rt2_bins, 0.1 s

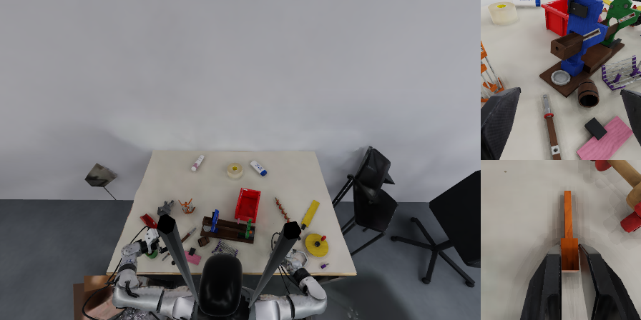R 320 -263 13, 73 -13 -67, -13 -99 4, 12. L 255 274 167, 58 -75 -32, -79 -61 1, 81. Camera -49 -47 1061, 65 3 -76, 6 -100 1

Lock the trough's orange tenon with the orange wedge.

0 128 128 129 128 128 128 255 128 128 128 128 128 128 0
